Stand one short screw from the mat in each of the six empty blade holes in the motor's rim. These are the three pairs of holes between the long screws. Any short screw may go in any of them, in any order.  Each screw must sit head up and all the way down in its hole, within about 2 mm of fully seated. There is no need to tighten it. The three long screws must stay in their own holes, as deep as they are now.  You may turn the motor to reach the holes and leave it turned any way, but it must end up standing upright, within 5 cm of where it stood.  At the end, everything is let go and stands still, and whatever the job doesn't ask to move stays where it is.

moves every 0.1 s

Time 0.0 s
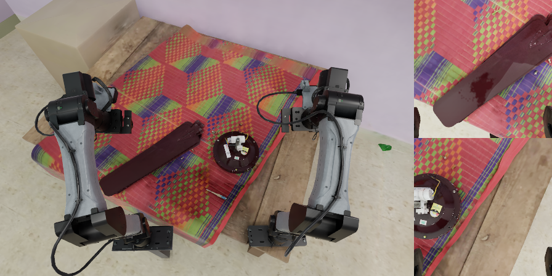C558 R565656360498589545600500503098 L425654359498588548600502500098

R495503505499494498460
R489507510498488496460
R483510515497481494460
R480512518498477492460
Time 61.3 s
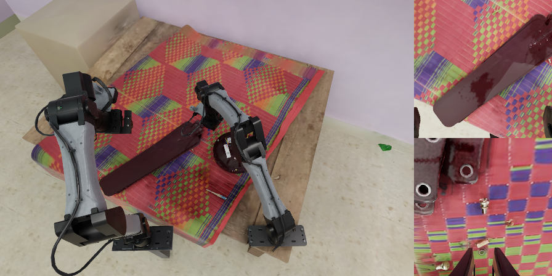C558 R501727403506600507556491583017 L425654359498588548600502500098

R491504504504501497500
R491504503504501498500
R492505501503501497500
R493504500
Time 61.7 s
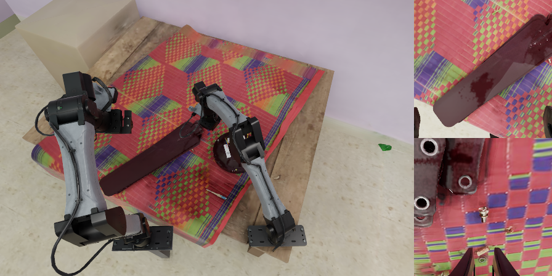C558 R500728404507599509557488581017 L425654359498588548600502500098

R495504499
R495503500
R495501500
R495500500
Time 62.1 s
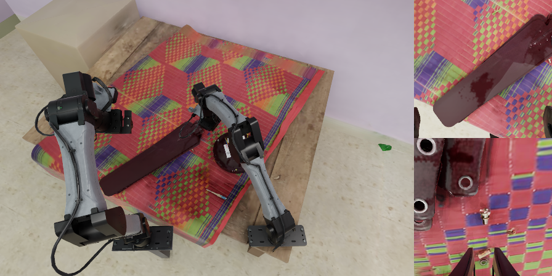C558 R500729404509599509557487581017 L425654359498588548600502500098

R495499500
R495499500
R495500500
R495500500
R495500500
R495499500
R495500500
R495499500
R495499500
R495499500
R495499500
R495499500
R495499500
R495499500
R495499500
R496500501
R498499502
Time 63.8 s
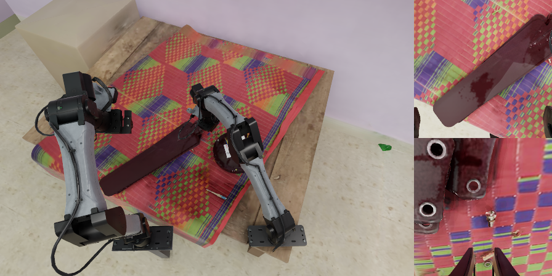C558 R499730403510599509556487581017 L425654359498588548600502500098

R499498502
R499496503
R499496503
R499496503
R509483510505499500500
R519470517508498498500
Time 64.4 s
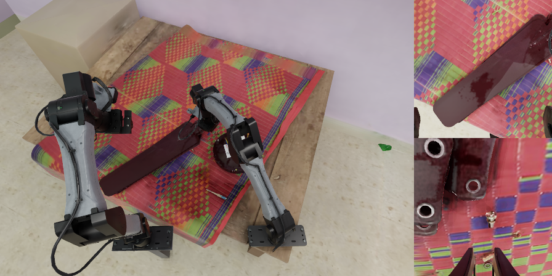C558 R499730403511599510556486582017 L425654359498588548600502500098

R531457523511496496500
R541443528513495494500
R544443533515495490500
R540449536517496486500
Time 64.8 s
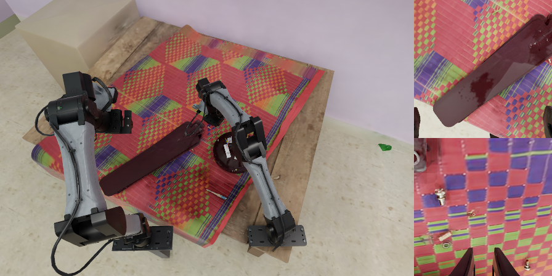C558 R509724410518597518552475582017 L425654359498588548600502500098

R525475530514496486500
R514500523509497487500
R508520519505498488500
R493524509500497496500
